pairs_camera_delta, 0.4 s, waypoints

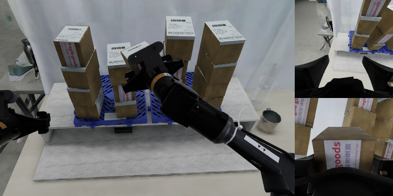R -8 -88 589, -30 -43 85, -90 42 -11, 76. L -325 57 575, -7 -12 99, 100 -6 6, 98. Camera 828, 0 -71 -71

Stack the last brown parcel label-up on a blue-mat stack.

R: position x=+0 y=-15 z=-20 rotation rx=+3.2 ry=-2.7 rz=+0.8 grip=-16 | L: position x=+0 y=+0 z=+0 rotation rx=+0.0 ry=+0.0 rz=+0.0 grip=+2
